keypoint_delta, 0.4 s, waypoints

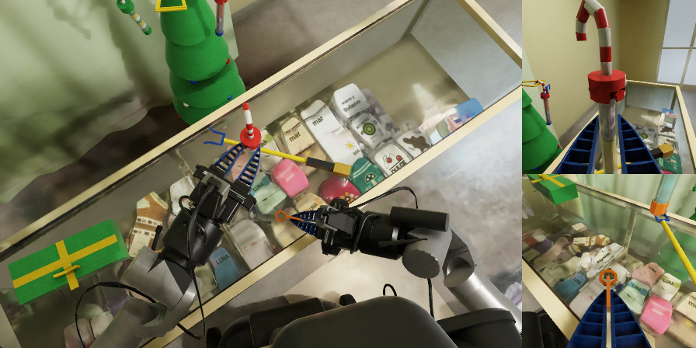R 82 855 116, -82 53 23, 27 0 96, 4. L -20 657 220, 53 0 85, 85 -1 -53, 22. Camera 910, 0 97 25, 100 0 0

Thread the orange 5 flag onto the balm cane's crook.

R500500500501500504499500496 L507487457523501473567500458
